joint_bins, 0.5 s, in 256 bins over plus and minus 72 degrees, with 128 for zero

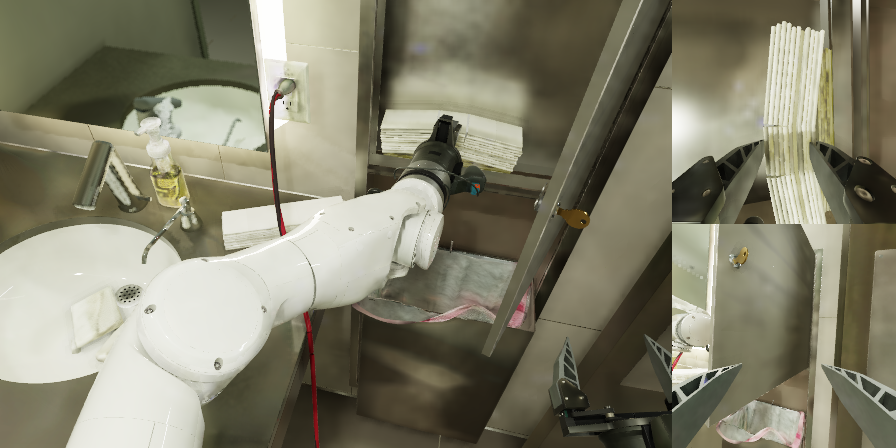R joints -131 -75 99 -139 14 -2 4, 419 -198 207, 96 18 20, 17 -98 6, 84. L joints -2 -84 30 -49 -29 21 11, 811 -22 193, 95 -25 -17, -17 4 -98, 47. Camera 78 64 712, 69 10 -72, 15 -99 0

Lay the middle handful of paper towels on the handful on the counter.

128 128 128 128 128 128 128 253 121 146 127 87 126 149 139 10
